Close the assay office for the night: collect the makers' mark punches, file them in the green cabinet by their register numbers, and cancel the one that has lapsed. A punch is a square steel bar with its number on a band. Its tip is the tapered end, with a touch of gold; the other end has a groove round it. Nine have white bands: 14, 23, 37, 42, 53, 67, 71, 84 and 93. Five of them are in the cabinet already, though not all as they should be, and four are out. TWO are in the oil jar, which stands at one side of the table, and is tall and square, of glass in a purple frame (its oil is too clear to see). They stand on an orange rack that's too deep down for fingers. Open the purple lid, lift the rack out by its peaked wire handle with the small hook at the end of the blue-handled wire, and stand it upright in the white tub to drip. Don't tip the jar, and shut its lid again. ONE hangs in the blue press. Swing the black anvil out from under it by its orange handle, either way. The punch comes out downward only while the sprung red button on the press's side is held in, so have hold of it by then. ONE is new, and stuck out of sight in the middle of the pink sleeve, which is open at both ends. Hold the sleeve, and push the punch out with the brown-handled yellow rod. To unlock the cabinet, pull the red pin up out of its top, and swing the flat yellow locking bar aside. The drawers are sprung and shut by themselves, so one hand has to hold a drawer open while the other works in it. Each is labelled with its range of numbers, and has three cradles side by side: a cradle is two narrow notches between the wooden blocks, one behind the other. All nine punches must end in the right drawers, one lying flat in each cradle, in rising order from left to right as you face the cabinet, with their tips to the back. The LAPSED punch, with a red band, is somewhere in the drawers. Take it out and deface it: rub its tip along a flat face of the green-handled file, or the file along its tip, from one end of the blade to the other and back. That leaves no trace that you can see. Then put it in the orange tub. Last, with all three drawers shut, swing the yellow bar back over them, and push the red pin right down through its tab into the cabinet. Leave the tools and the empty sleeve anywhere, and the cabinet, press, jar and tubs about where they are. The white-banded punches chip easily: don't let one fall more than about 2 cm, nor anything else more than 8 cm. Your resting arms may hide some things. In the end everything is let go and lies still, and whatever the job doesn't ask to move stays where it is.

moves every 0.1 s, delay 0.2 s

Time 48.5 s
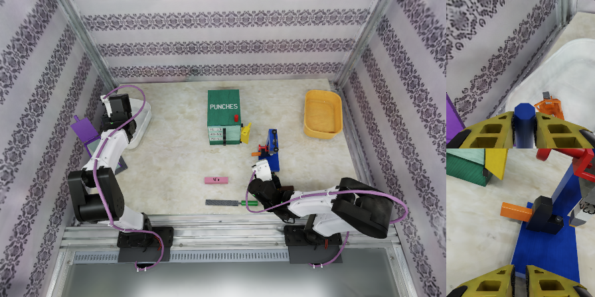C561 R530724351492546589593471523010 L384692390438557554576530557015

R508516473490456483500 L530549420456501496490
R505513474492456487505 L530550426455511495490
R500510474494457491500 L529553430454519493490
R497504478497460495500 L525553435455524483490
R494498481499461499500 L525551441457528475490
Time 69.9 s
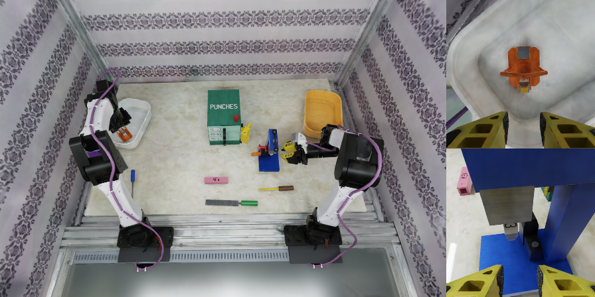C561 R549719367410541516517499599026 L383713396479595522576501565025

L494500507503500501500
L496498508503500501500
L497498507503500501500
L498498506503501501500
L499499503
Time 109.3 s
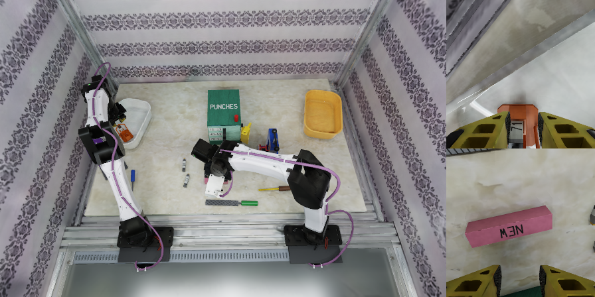C561 R485719343482597516403480514030 L373726411489599511573500569022

R537481491492525535500 L503504489495498496500
R537484489487532535500 L503504491496498496500
R536486487483536534500 L502504493497498497500
R535490485478537531505 L502503496
R536494481474536528505 L502502498
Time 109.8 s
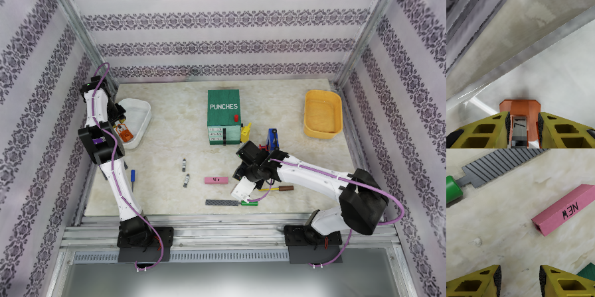C561 R509719337461591514422459547030 L373727409491599508572500570022

R537494481472532525500
R538494479471527523500
R537492481472520520500
R535491480474513518500
R533490482475509517500
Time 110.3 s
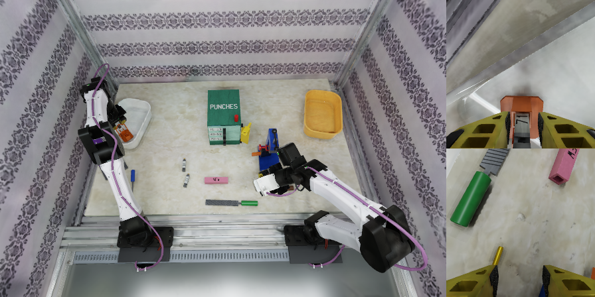C561 R529719335446583513467465588034 L374728408493600507571500570022

R532488485476507517500
R528488494480507517500
R525492498483508517500
R515505501491505512500
R507516505498503506500
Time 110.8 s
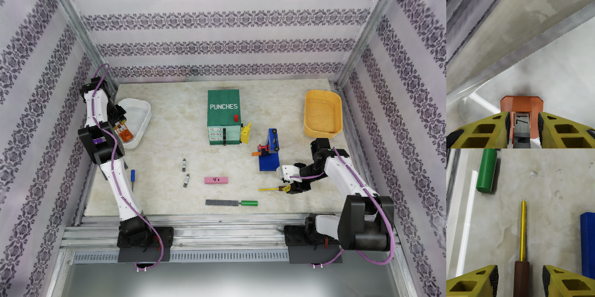C561 R548721334439579499494496600034 L374728408493600507571500570022

R499511505503501504500
R497505504506500504500
R497501502505500504500
R496499500504500504500
R496499498503500504500
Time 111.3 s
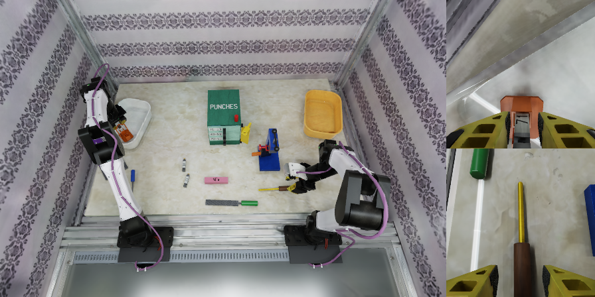C561 R553725336436577496499503600034 L374728408493600507571500570022

R495499498503500504500
R496498499503500504500
R496496501503500504500
R497495502503500503500
R498496502503501502500
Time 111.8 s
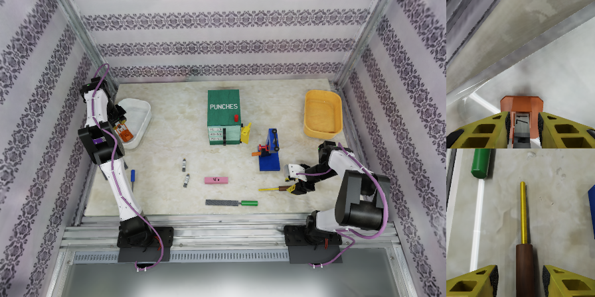C561 R552726335435576496498503600034 L374728408493600507571500570022

R499498501
hold
hold
hold
hold
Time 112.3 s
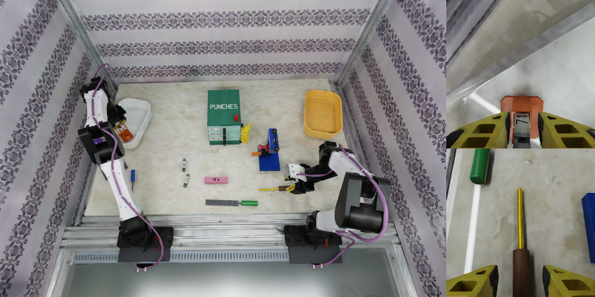C561 R551725335433575499498499600034 L374728408493600507571500570022

L499499500500501500495
L500499500500501500495
L500499500500501500495
L500499501500500501495
L500499501500500501495
L499499501501500500495
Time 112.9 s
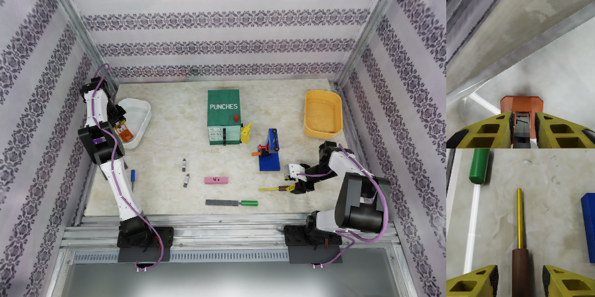C561 R551725336433575499498499600034 L374728408493600507571500570016

L499499501501500500495
L500499501501500500495
L500499500500500500495
L500500499500500500495
L499489503504500505509
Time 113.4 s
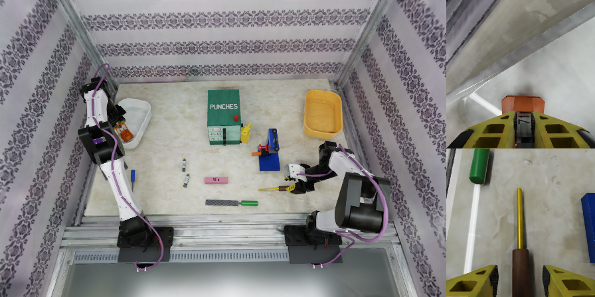C561 R551725336433575499498499600034 L374728408493600507571500570012

L498479507508500509500
L496472508510500512500
L494464511513500514500
L493452515518499517500
L492443517523499520500
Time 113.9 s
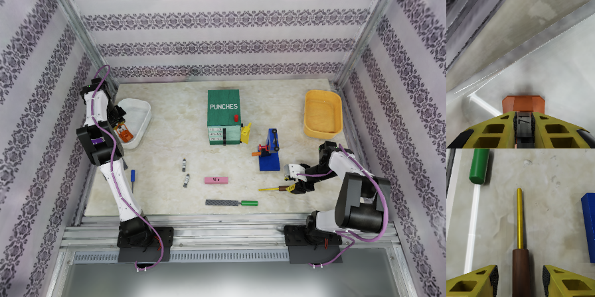C561 R551725336433575499498499600034 L373727407489599509571502570012

L494436524532497520500
L497432531539496519500
L505434537546498515500
L512434541550500511500
L523439533549506508500
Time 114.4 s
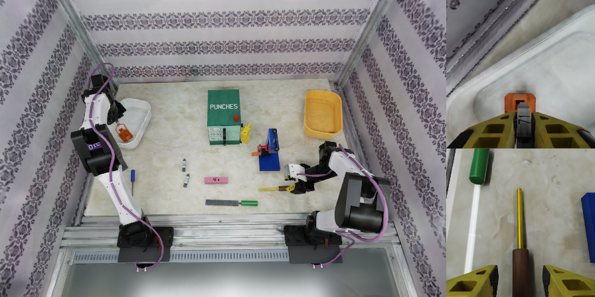C561 R551725336433575499498499600034 L375713408473591531571497570012

L531439527547512507500
L544447512540520506500
L554452501534525506500
L563464486526529509500
L569474476520531512500
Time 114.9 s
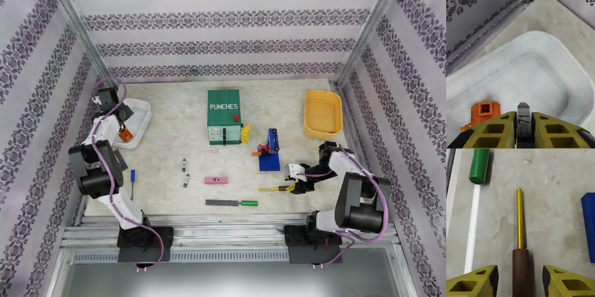C561 R551725336433575499498499600034 L386706408474571566579476557012

L569485469516531516500
L567492467515529518500
L565497468515530517500
L564500469516531516500
L557502472516529516500
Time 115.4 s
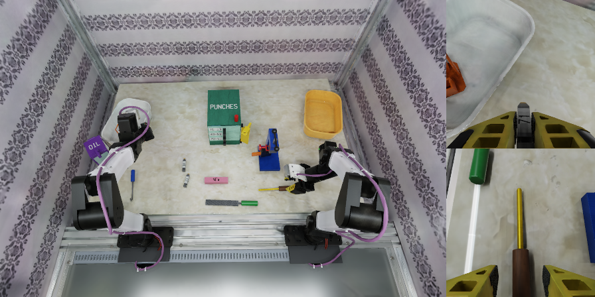C561 R551725336433575499498499600034 L410709393492564577595481526012

L554504475516528515500
L543505484515522512500
L532506493514516509500
L518501504514508504500
L509500511514503501500
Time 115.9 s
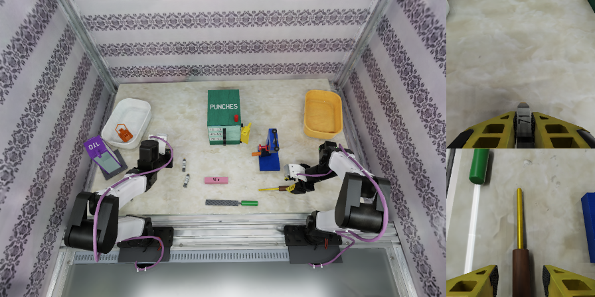C561 R551725336433575499498499600034 L434723373513563577599498485012

L504499513512500500500
L503497513511500499500
L503496510509500499500
L502500504507500500500
L500503500505500500500
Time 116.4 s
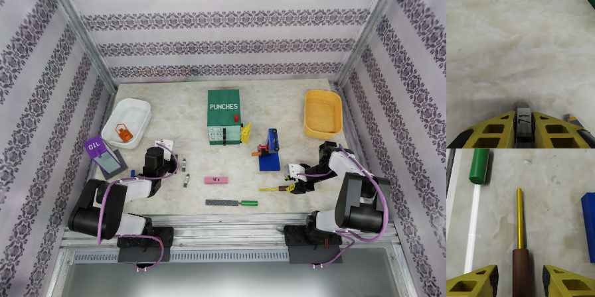C561 R551725336433575499498499600034 L437730373515560579598501480012

L499506496504500500500
L499509495
L499512493
L499515492
L498517491
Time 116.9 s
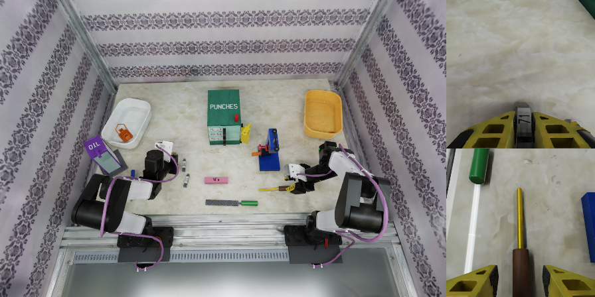C561 R551725336434575499498499600034 L437730373516555582598501480012

L499523489495500501500
L500528488491501500500
L500527488490501500500
L499520489492500500500
L500516490494501500500
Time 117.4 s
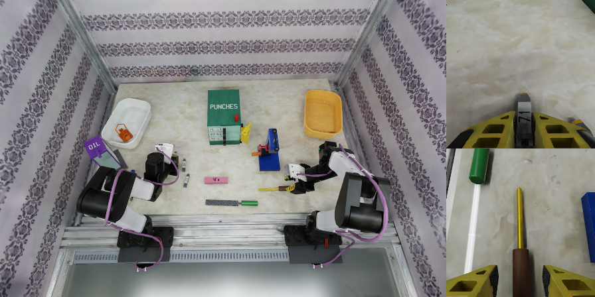C561 R551725336434575499498499600034 L437733373516554583598501480012

L500515490494501500500
L500515490494500500500
L500515490494501500500
L499514490494500500500
L500514490494500500500
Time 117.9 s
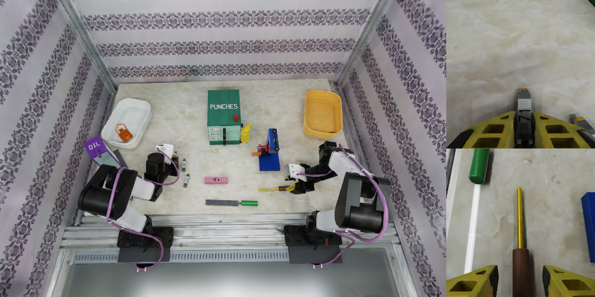C561 R551725336434575499498499600034 L437734373516554582598501480012

L500515491495501500500
L500516493496501500500
L501516495497501500500
L501512498499501499500
L500514495497500500500
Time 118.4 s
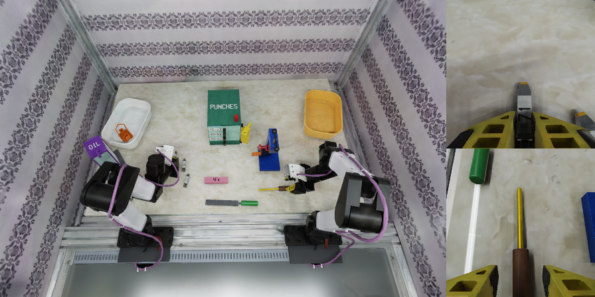C561 R551725336434575499498499600034 L437735372516554583598500480012

L500500500500500500500
L500500500500500500500
hold
hold
L501496501499501500490
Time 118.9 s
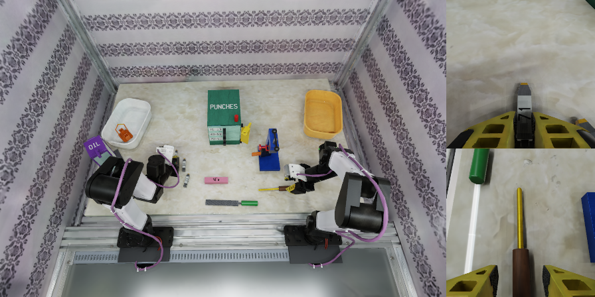C561 R551725336434575499498500600034 L438736373517551584598500480012

L504490504500502499490
L504490504500503499516
L504491505501502499516
L504491507502502499512
L504483512506501499500
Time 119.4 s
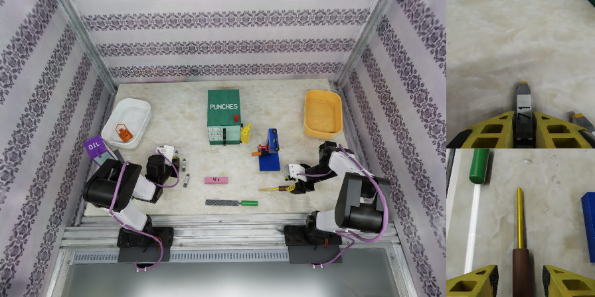C561 R551725336434575499498499600034 L438737372518554582598499479020

L503483512506501499500
L503483511506501499500
R499509502 L503481510505501499500
R497518503 L502478508504500500500
R497525506501499500500 L499474504501500501500
